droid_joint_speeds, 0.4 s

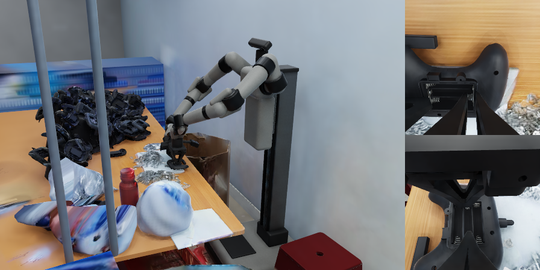R joints -36 43 -62 -77 27 -16 -49, 431 -68 37, 2 84 -54, 100 -2 1, 0. L joints -60 16 -78 -71 -43 -35 -57, 427 -16 38, 1 -3 -100, 1 100 -3, 8. Camera 933 1689 832, -33 -88 -34, -94 35 0

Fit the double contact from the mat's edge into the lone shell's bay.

[0.00, 0.00, 0.00, 0.00, 0.00, 0.00, 0.00, 1.00, 0.00, 0.01, 0.01, 0.00, 0.00, -0.01, 0.00, 0.78]
